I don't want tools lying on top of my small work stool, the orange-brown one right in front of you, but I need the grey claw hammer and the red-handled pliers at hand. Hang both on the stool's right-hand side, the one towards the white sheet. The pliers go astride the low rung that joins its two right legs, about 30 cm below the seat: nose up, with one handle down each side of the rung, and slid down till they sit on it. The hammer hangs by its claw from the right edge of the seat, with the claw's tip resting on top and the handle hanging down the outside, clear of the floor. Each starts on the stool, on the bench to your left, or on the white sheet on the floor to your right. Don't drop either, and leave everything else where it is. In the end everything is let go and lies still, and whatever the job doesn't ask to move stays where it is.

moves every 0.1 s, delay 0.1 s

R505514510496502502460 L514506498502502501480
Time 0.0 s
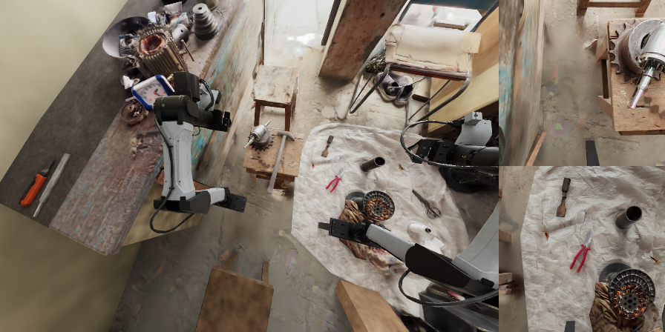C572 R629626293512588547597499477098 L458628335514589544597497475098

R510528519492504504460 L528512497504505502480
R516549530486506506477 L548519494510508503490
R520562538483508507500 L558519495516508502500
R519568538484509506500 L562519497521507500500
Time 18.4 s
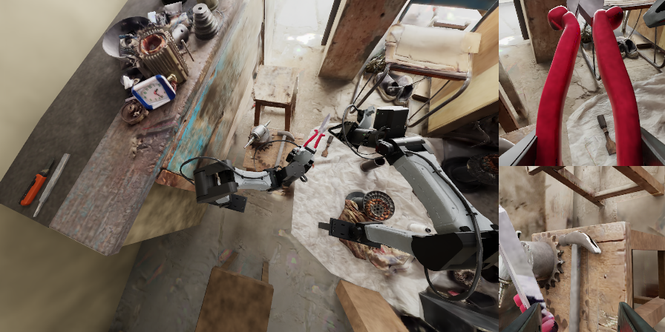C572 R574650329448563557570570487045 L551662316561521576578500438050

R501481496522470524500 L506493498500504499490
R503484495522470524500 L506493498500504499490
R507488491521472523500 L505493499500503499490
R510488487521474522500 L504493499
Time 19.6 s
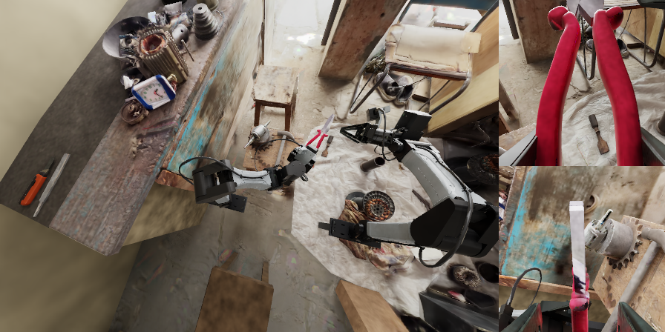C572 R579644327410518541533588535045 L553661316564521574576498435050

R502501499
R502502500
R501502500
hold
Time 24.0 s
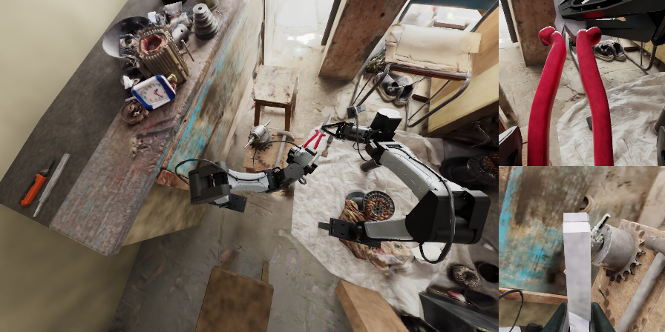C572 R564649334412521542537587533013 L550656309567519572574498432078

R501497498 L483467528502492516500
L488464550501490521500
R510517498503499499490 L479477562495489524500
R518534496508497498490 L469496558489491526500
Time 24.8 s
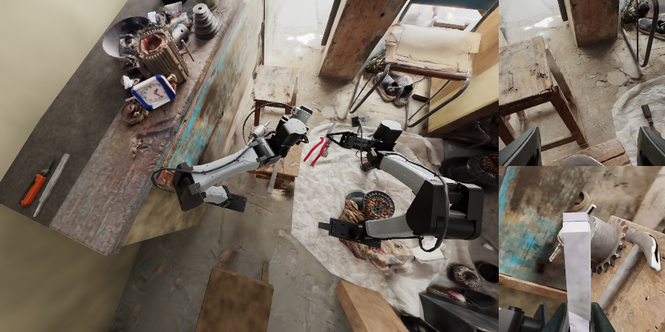C572 R575667329410516542536581546013 L532636340539544581587512451056

R507572497537489491490 L447551506465485513500
R497569506539490489490 L451551499464485511500
R487571514539491488490 L463552490463486510500
R482572519538492487490 L471553484462487509500
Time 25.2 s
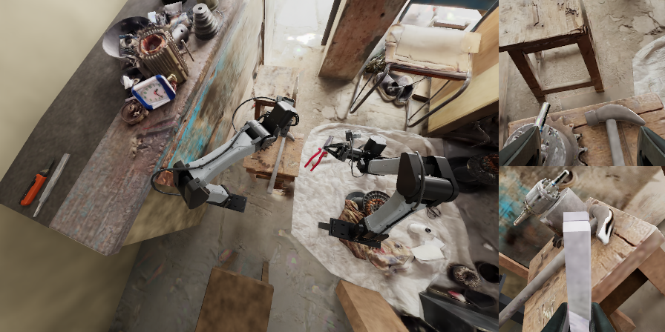C572 R577691330408512538537562569013 L517646344522570567592507462056

R478572514538491486490 L486557477461490509500
R476574505537491486490 L496559472461492509500
R478576493536490486490 L508563466461495509500
R478580485534490487490 L515565463461496510500
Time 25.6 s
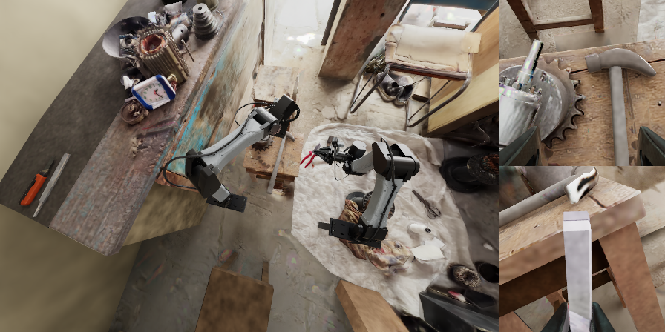C572 R571713333406511533534530589013 L517660340512591540594502466056

R465566487527491489490 L516568460463496510500
R451551492521493492490 L516569458465496510500
R450532498514496494490 L508559464473496509500
R458520503509499496490 L502546474482496507500
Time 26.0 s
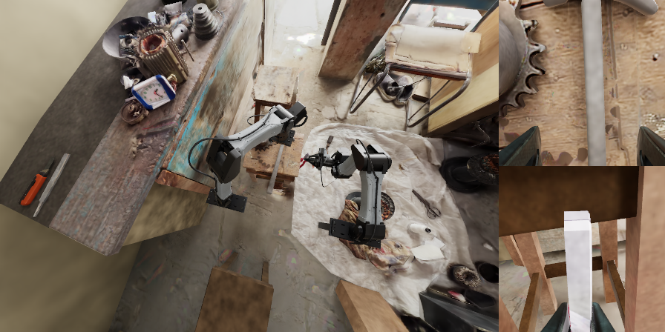C572 R560728330404512525526508596013 L523677332504599512594500467056

R479515505503503497490 L497526485490496504500
R494515505500506498490 L494516490493496503500
R502518502497506498490 L493514491494497504500
R502519499496505498490 L491514491495497505500
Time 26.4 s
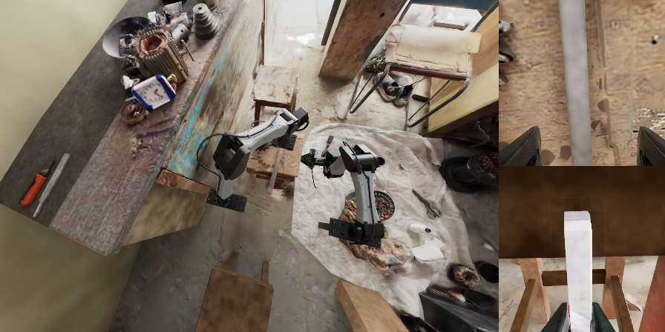C572 R551727331403511523523499597013 L525683329504600504595498468056

R501520498496504498490 L491514492495498505500
R501520498496504498490 L490514492495498505500
R501517498496503499490 L491512493496498505500
R500510499498502499490 L494509495497499504500
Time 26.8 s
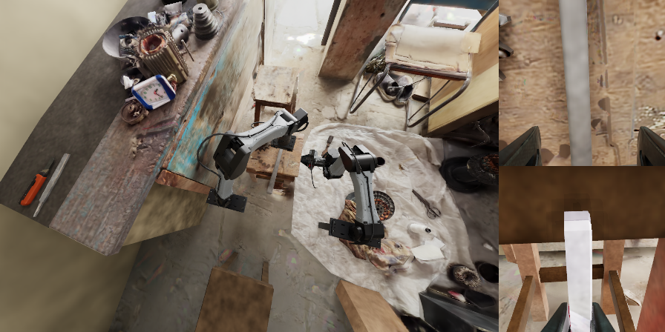C572 R552731331404512525526501597013 L525685328502600502595498469056

R500503501 L496505497498499503500
R499499502 L497502499
R500498501 L498500499
hold
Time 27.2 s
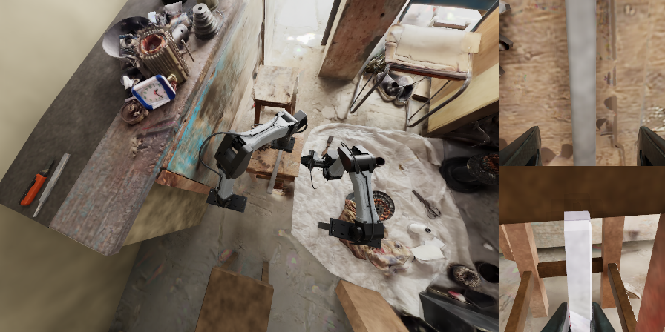C572 R552733331405513527528502596013 L524687327500600500596500471056

hold
hold
hold
L500499501
hold
hold
L501499501
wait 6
R500502501
R500504503
R500506505
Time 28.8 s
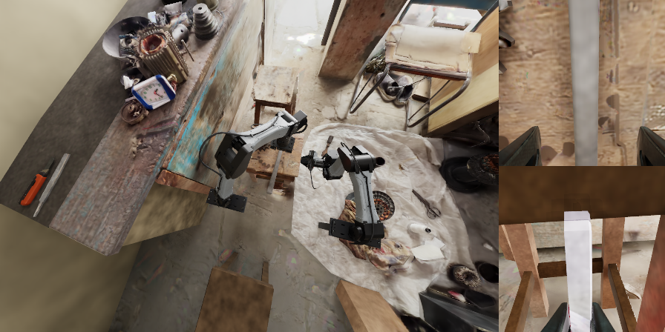C572 R552732331405513527527502596013 L523687327499600500596501471056

R499509505
R499513502
R499515498
R500519496497501500490
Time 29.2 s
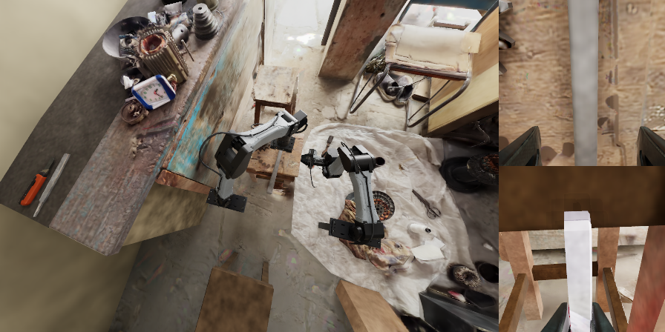C572 R552732334404513527527500596013 L523686327499600500596501471056

R499519496
R499516498
R499515500499501499490
R498514501
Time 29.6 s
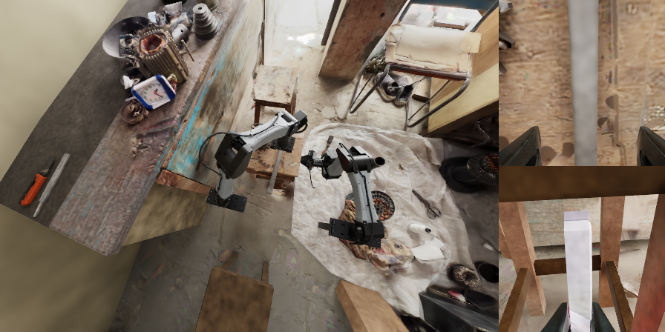C572 R552736333404513526527502596013 L524686327499600500596501471056

R497514501
R496517499498501498490
R495519498497501497490
R495519499497501497490
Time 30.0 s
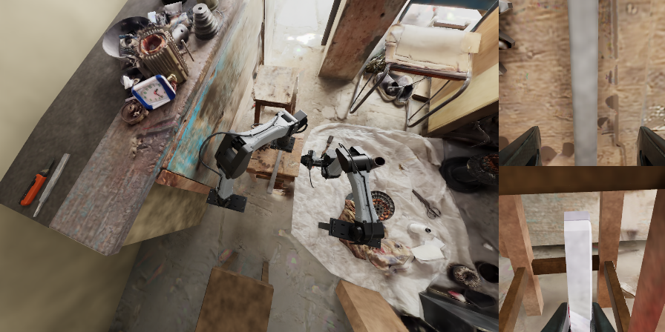C572 R551737333404513526526501597013 L524686327499600500596501471056

R495519500497502496490
R496521500497502496490
R497520499497502496490
R498517500498502497490
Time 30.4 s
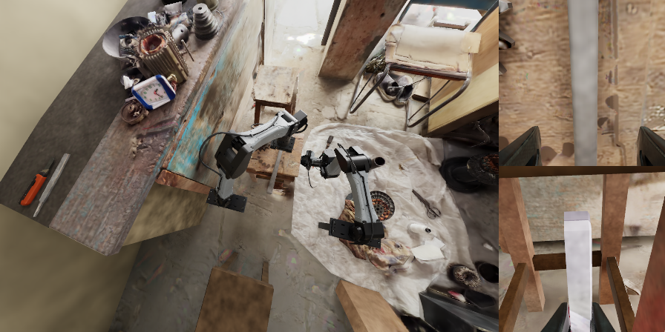C572 R550738334405515525526501597013 L524686327499600500596501471056

R499515499498502498490
R499514499498502498490
R499513499498502499490
R499513499498502499490
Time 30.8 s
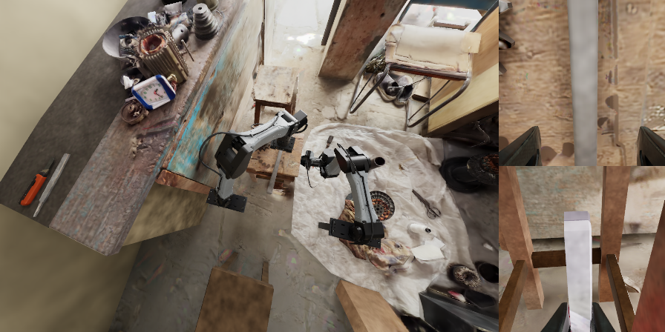C572 R550740334405517526526501596013 L524686327499600500596501471056

R499511498
R499506499
hold
R500498502
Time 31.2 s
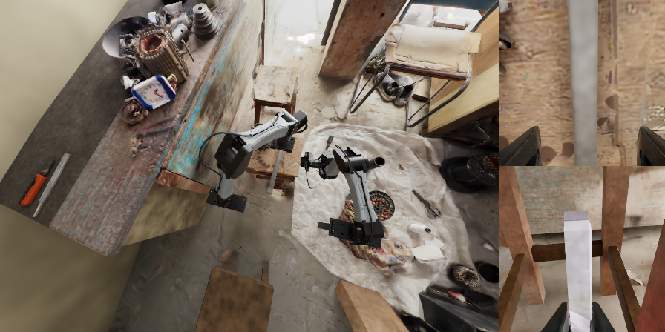C572 R549743333405518527527502596013 L524686327499600500596501471056

hold
hold
hold
R497506501500500498490 L497514495
R495512501500499496490 L494529490501499499500
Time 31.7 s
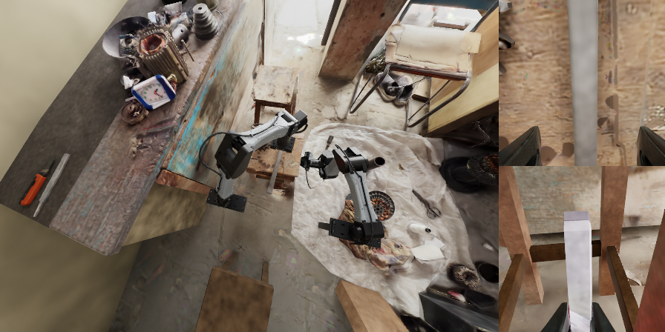C572 R549743333405518527528502596013 L524687327499600500596501470056

R491525502499499493490 L493537490
R489536500497498491490 L497533495
R490545498496498489490 L505519505504499496500
R491548496495497488490 L506516507503499496500
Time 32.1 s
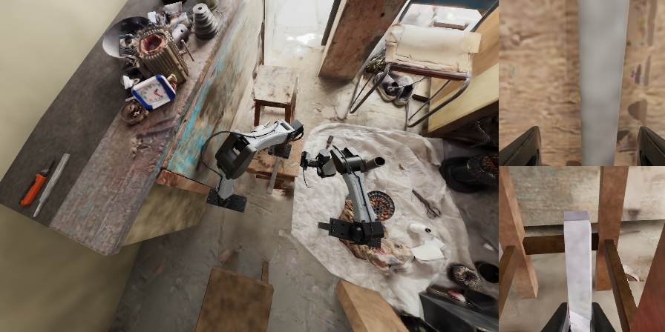C572 R547748336406523526527500596013 L521697323497600498596502471056

R495544495496498491490 L502514503
R498539495497498494490 L499513500
R498532494498498497490 L497509499500499500460
R497527494498498498490 L497506498500499500460
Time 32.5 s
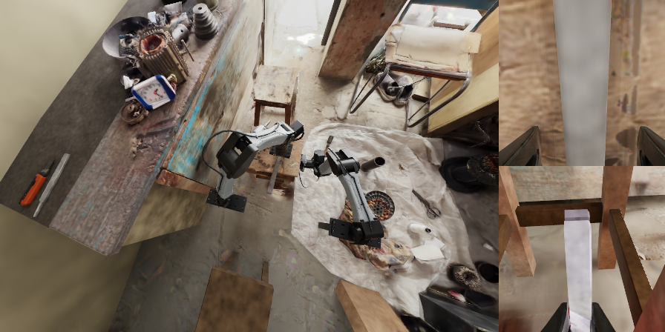C572 R545761336408530525525499597013 L523700325500600501596500471037

R498523493497499498490 L496505498500499500464
R499522492496499498490 L497505496499499500480
R500520492496499498490 L497505496499499500481
R501519492496499498490 L497505496499499500481
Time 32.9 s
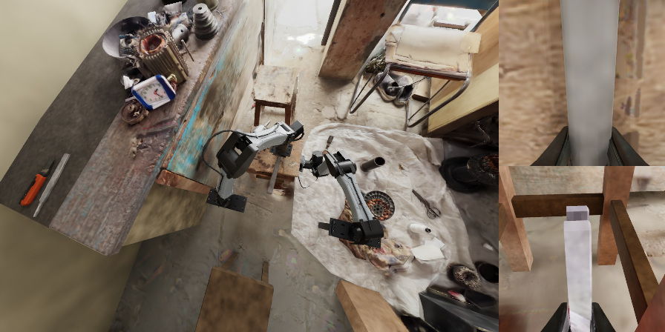C572 R544764337408530524525498597013 L522700325499600501596501471021

R501517491496499498490 L497505496
R501517491496500498490 L497505496
R502517491495500498490 L497505496
R502517490495501497490 L497505496
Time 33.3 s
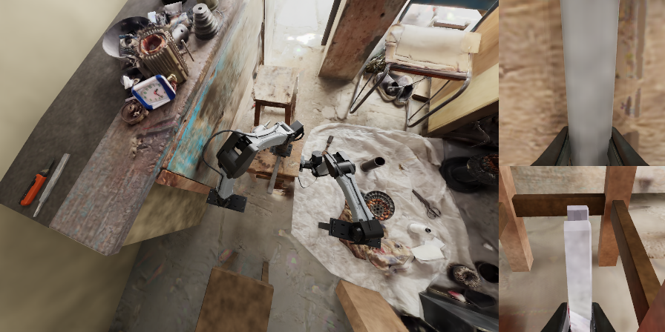C572 R543765337407529523524497597013 L522700325499600501596501471021

R503517491495501497529 L497505496
R503517491495501497529 L497505496
R503517490495501497522 L497505496
R502515490494501497500 L497505496
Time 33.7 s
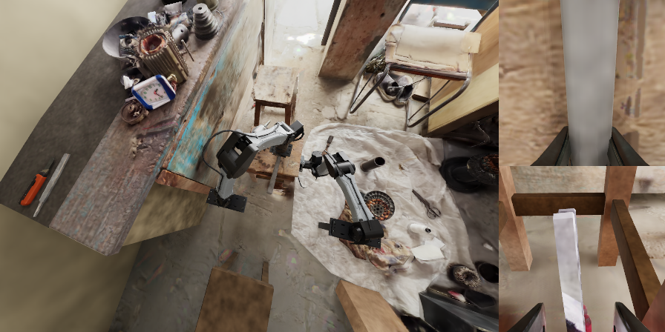C572 R544767336407530524524497597041 L522700325499600501596501471021

R502510492495501498500 L497505496
R501505495497500499500 L497505496
R501503496 L497505496
R500502497 L497505496
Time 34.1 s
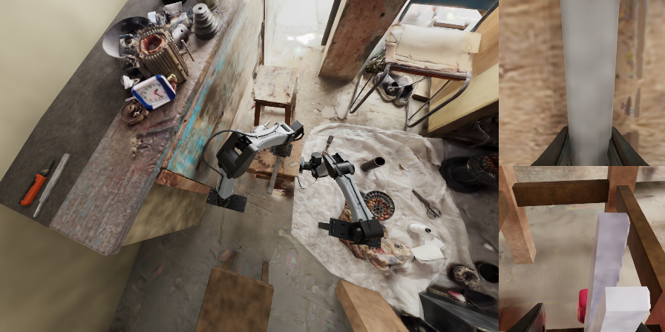C572 R544769335408532523525500597041 L522700325499600501596501471021

R506499496 L497505496
R511497496 L497505496
R523491494 L497505496
R532484496 L497505496
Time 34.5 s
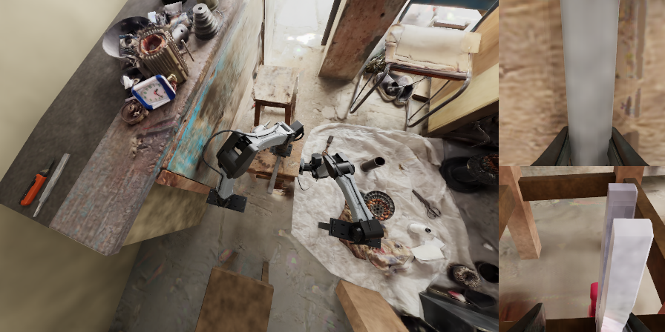C572 R545771332409534523524501597041 L522700325499600501596501471021

R542479495 L497505496
R544474496501498502500 L497505496
R537471500504497503500 L497505496
R530469504506496503500 L497505496
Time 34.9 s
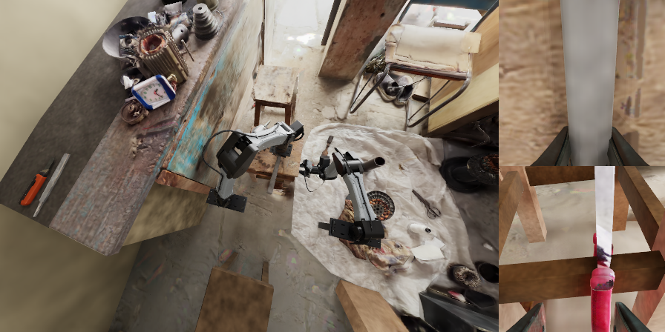C572 R558770327410536523527505596041 L522700325499600501596501471021

R517473507506496503500 L497505496
R508478506505496503500 L497505496
R502481506504497504500 L497505496
R501482507503498504500 L497505496
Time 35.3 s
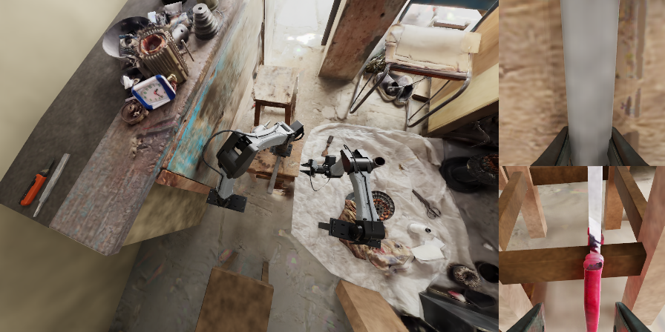C572 R564767327409536523525503597041 L522700325499600501596501471021

R501481509503499504500 L497505496
R501482510503499504500 L497505496
R502483511503499503500 L497505496
R502488509503500502500 L497505496
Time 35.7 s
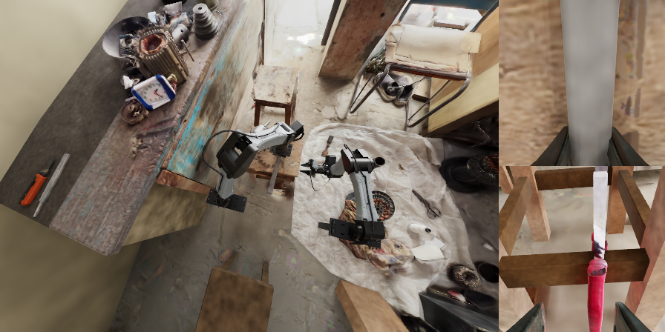C572 R563764327408533522524502597041 L522700325499600501596501471021

R502493506 L497505496
R501499502 L497505496
L497505496
L497505496
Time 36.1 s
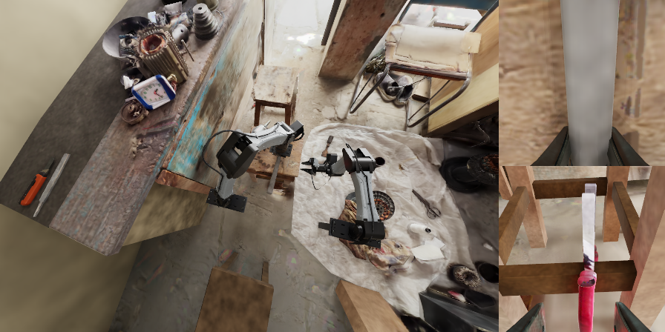C572 R564762329408532522524501597041 L522700325499600501596501471021

R518494502495503500514 L497505496
R536487503489507501514 L497505496
R552476506480513503508 L497505496
R557469506473517506500 L497505496
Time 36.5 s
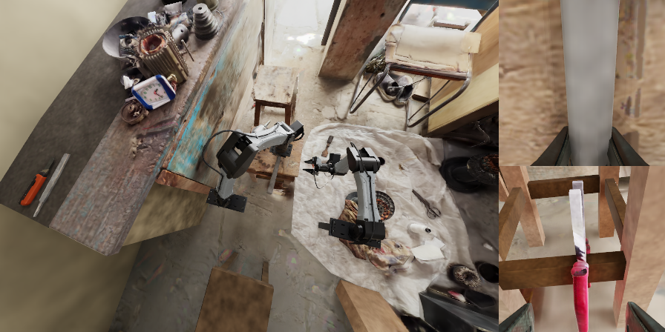C572 R573759331409533527531508595055 L522700325499600501596501471021

R551469502468518508500 L497505496
R544472496464519511500 L497505496
R539476492461520513500 L497500497
R538477491460521514500 L498495497
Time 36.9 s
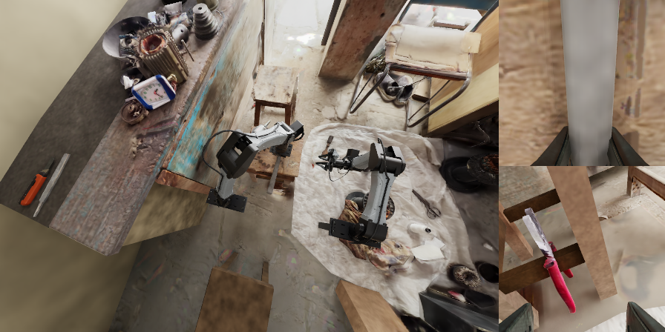C572 R592748334414534538549534581055 L522700325499600501596501471021

R537477492460521515500 L499487498
R537476492461522515500 L502481500
R536476491461522516500 L504471500
R535477489461523516500 L507463501501500499490
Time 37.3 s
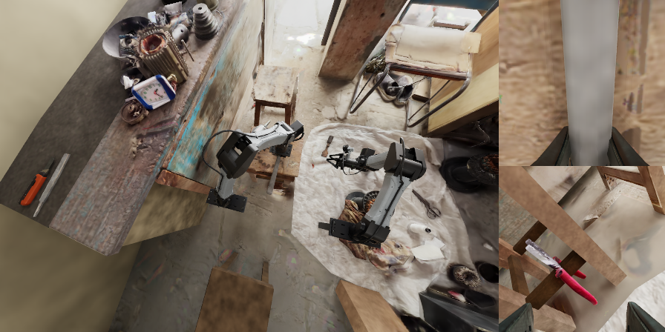C572 R604740334418534545556560557055 L522699325498600500596502471021

R535478489460523516500 L516457500503500497490
R534479487460523516500 L522454497505501497490
R533479486461523515500 L531461490510500497490
R531478484461523516500 L537468485515500498490
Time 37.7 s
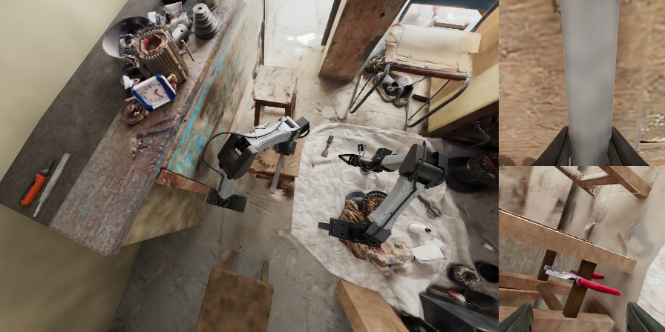C572 R618729332424537554553583516055 L528689323499600503595502470021

R529478482461523516500 L539478481518499497490
R528478482461524516500 L541481482521497494490
R525478479461524516500 L541483487522496491490
R524477478460524516500 L543483491524495488490
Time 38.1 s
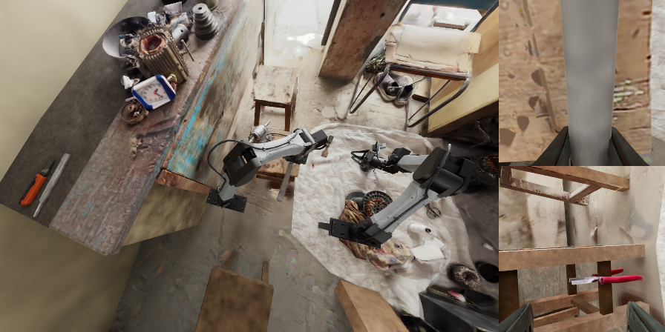C572 R628720329431543558541590483055 L538688313498599514594507466021

R521477477460525515500 L544485494523495486490
R520476476460525514500 L544488495523496485490
R517475474461526513500 L546491498522499483490
R515476472461526514500 L548493502521500482490
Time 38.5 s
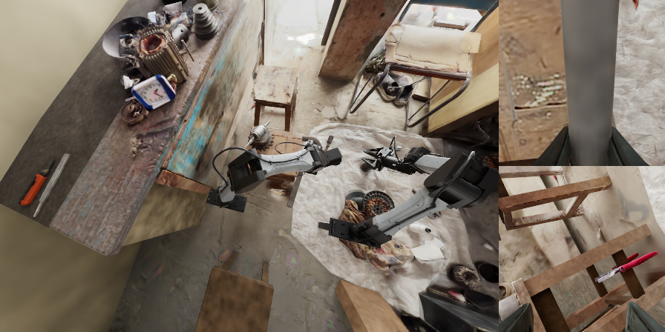C572 R636709324438552559520583448055 L550688305507595530594504466021

R513478470461527514500 L551493506521503482490
R511480468460527514500 L555492510521504481490
R510479467461528514500 L557492514521506480490
R509477467462528513500 L557491517521508481490
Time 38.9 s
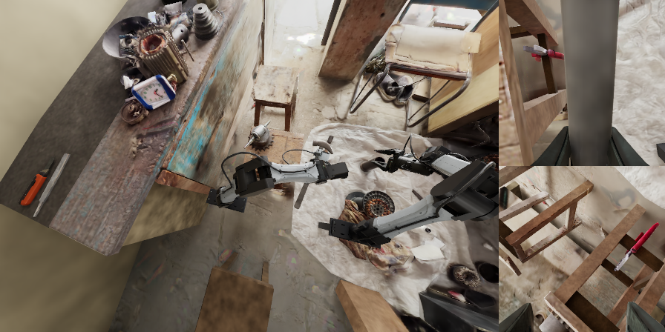C572 R641698316446564555489560420055 L564694301520589542591499460021

R508476466463529512500 L557491521522510482490
R507476464463529512500 L557489523522511482490
R504476462463530512500 L560485522522512482490
R503476460463530512500 L563482520522513481490
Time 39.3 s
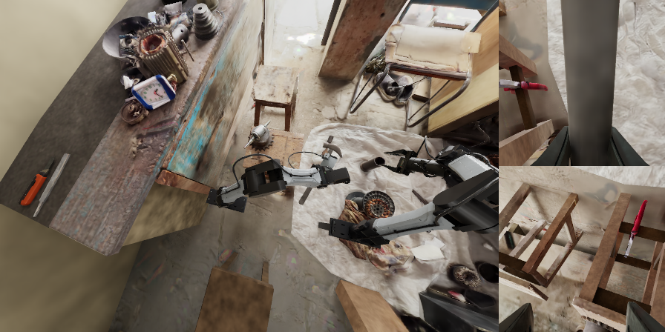C572 R644688308453573549460532414055 L575703303531582549586498448021

R500476458463531512500 L567478516522513481490
R499475457463531511500 L572472513522514479490
R496475455463531511500 L576464510522514477490
R494474453463531510500 L578458508522514476490
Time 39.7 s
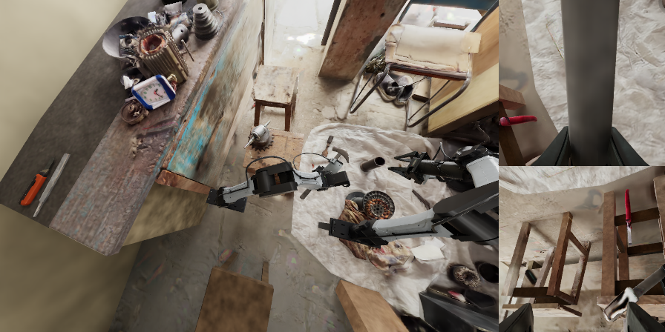C572 R644679299458581541434503425055 L586714303541576551576503435021

R492476454465529509500 L577455506521513475490
R491478455467528508500 L575455504521513475490
R493487466475519506500 L571455501521513475490
R494494475482512504500 L569455499520513475490
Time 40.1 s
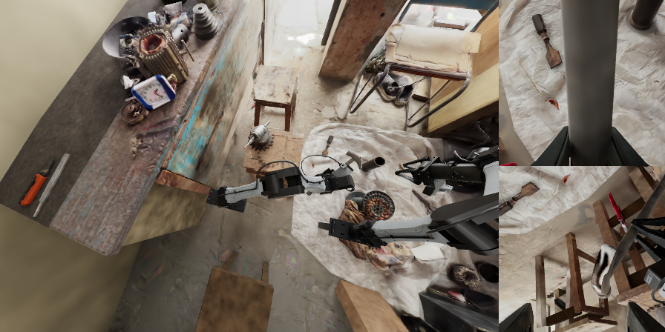C572 R643672291460586532419484444055 L599718302553567551565506425021

R496499483487506503500 L567453496520513475490
R498501487490503502500 L566450493519513474490
R498500488491501501500 L564447490519514473490
R499500489492501500500 L562444487519514472490
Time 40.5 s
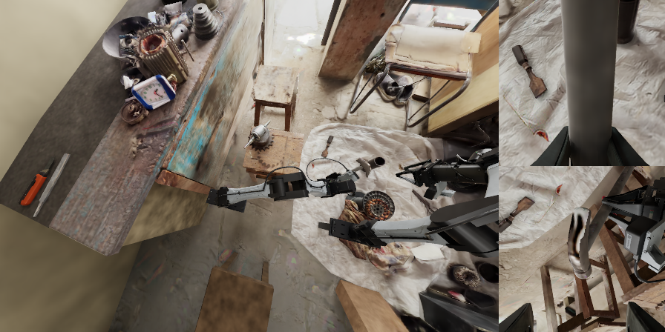C572 R642670289460587529416477451055 L610726298563559551554514417021

R499501491493500500500 L557441487517513472490
R499502494495500500500 L552438488515511472490
R500501497 L546434491513509472490
L542430494511507472490
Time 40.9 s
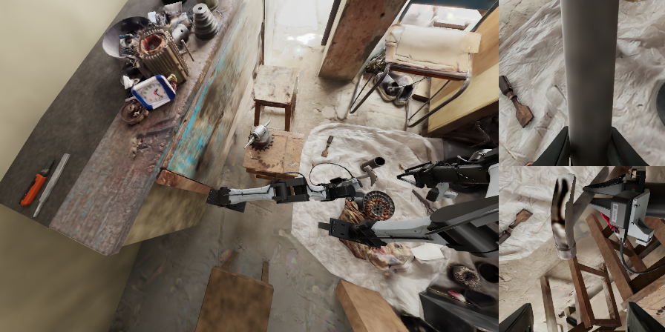C572 R642670286460589524415475453055 L618732293572551547542522412021

L537426498508505473490
R499502501 L534424500506503474490
R499502501 L532423501504501474490
R499502501 L531423502504501474490
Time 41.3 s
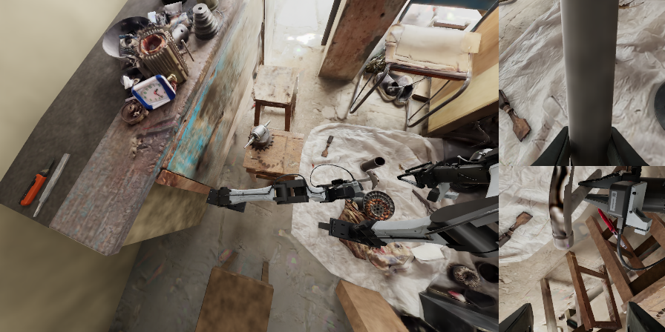C572 R642670286461589523415475454055 L620733292575547546538526411021

R500502501 L530425502503501474490
R500502501 L529427502503501475490
L527430502502500476490
L523437501502500478490
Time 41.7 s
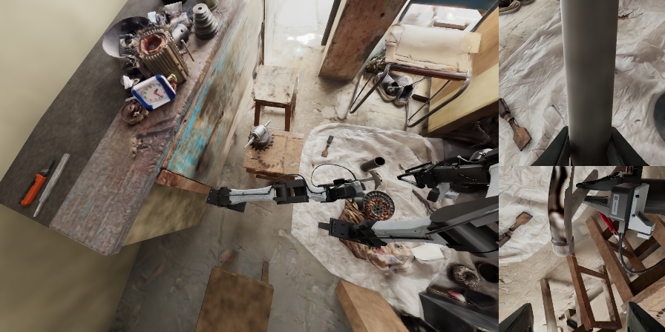C572 R642670286460589523415474454055 L624728292578542546539525411021

L518447501501500482490
L513457501501500485490
L511463501501500488490
L509467501501500490490
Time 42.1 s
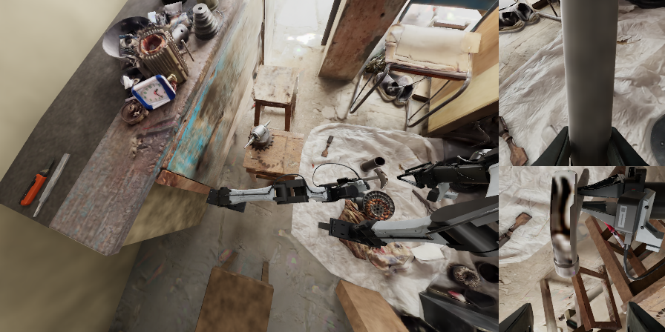C572 R642670286460589523415474454055 L626722292582535546541522411021

L508471501501500492490
L505479501500500494490
L503489500500500497490
hold
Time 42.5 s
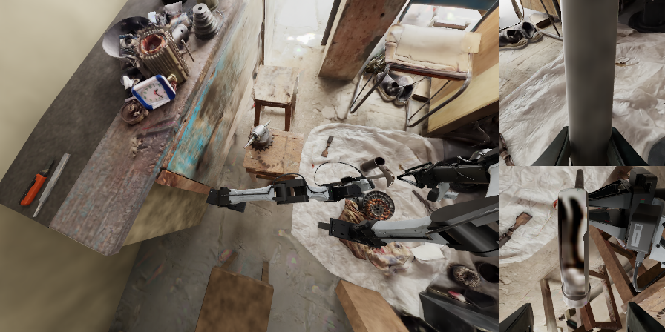C572 R642670286460589523415474454055 L629712292585527546543519411021

L498510500
L497513500500500503490
L497512500500500503490
R491515504501501500500 L497512500500500503490
R483530508501501498500 L497512500500500503490
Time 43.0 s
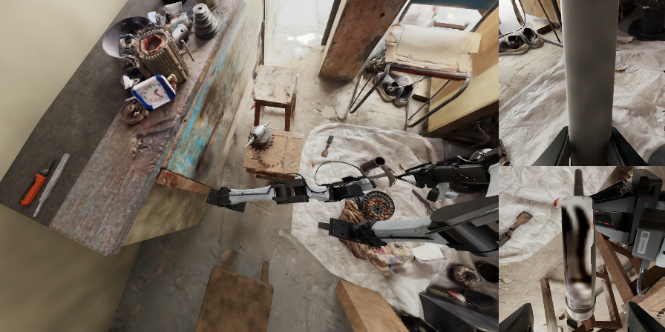C572 R642671286460589523415474454055 L629712292585526546543518411021

R482534510 L497512500
R488526514503502496500 L497512500
R499513515505503494500 L497511500
R501508512505503494500 L497511500
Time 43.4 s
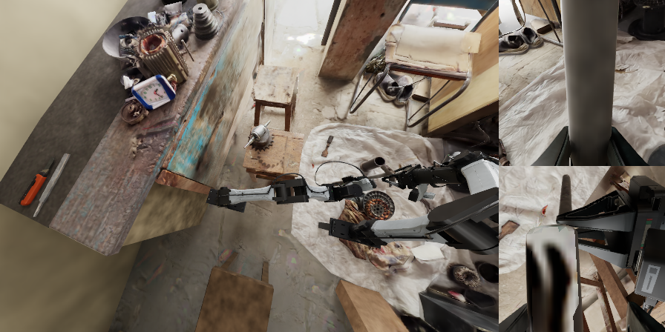C572 R635683287458588520416470454055 L629712292585526546543518411021

R501503509504502495500 L498510500
R500499507503502496500 L498509500
R501495505503501497460 L498509500
R501494503502501498460 L498508500
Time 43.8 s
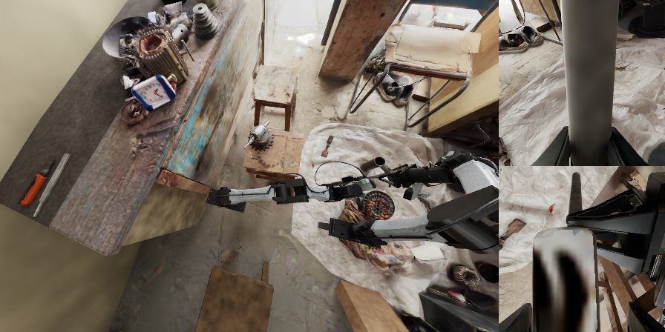C572 R635686289460589523415474454036 L629712292584527546542519411021

R500494502502501498464 L498507500
R499493502502501498472 L498507500
R499494502502501498472 L498507500
R499494502501501499472 L498507500
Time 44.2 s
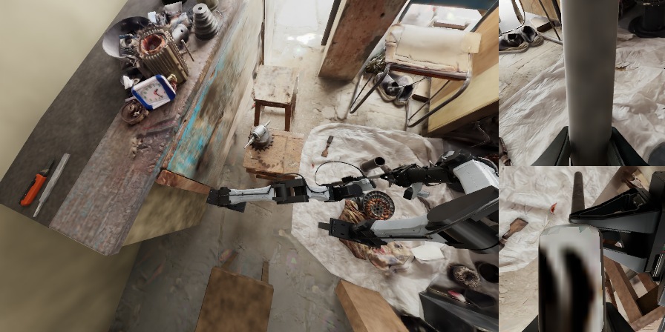C572 R635686290461589523415475454029 L629712292584527546542519411021

R500495502 L498508500
R500496502 L498509500
R500497502 L498509500
R500497502 L498509500
R500497502 L498509500
R500497501 L498509499
R500497501 L498509499
R500497501 L498508499
R500497501 L498508499
R500497501 L498508499
R500497501 L498508499
R500497501 L498508500
R500498501 L498508500
R500498501 L498508499
R500498501 L498507499
